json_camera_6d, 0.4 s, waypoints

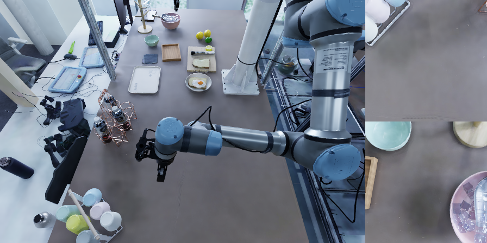R -59 -998 1669, -7 58 81, -23 -80 55, 25. L -84 187 776, -16 53 83, 10 -83 55, 88. Camera 1033, 0 -57 -82
{"right": {"position": [-0.059, -0.998, 1.669], "rotation": [-0.971, 0.147, -0.191, -0.229, -0.801, 0.554], "gripper": 0.025}, "left": {"position": [-0.084, 0.187, 0.776], "rotation": [-0.982, -0.172, -0.084, 0.098, -0.828, 0.553], "gripper": 0.088}}

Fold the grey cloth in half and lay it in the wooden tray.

{"right": {"position": [-0.112, -0.841, 1.608], "rotation": [-0.723, 0.519, -0.456, -0.681, -0.646, 0.345], "gripper": 0.026}, "left": {"position": [-0.084, 0.187, 0.776], "rotation": [-0.982, -0.172, -0.084, 0.098, -0.828, 0.553], "gripper": 0.088}}
